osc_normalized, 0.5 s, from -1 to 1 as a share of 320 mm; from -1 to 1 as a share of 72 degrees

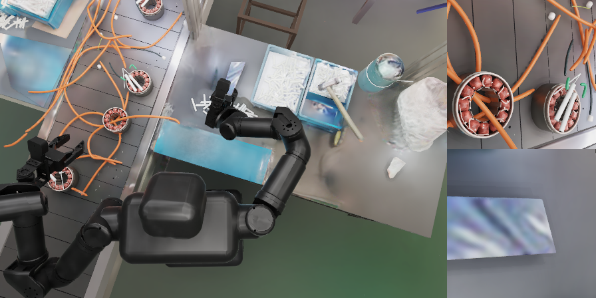R 544 -155 18, 69 -26 -68, -35 -94 0, 48. L 286 433 196, 67 -27 -70, -39 -92 -2, 55. Camera 99 -124 1268, 14 0 -99, -1 -100 0

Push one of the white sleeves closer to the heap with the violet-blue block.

[-0.001, 0.000, 0.000, 0.001, 0.002, 0.002, -0.49, 0.000, 0.000, 0.000, 0.000, 0.000, 0.000, -0.18]
